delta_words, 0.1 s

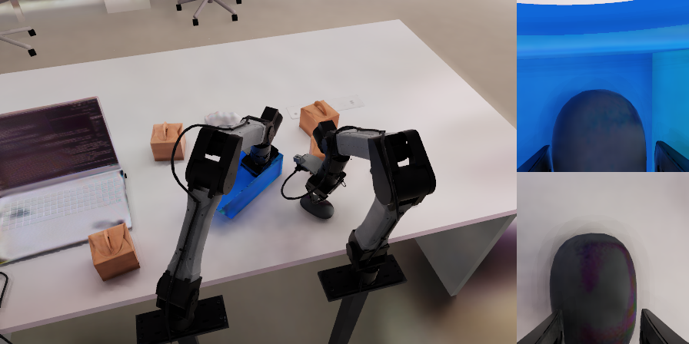R 169 885 748, -16 98 12, 66 1 75, 48. L -2 913 887, -3 94 35, 64 -25 73, 59. Camera 938, 0 73 69, 100 1 0

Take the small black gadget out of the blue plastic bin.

R right 4 up 31 away 13 tipaway 2 cw 5 close 16 L right 1 down 1 near 1 tipaway 0 close 22
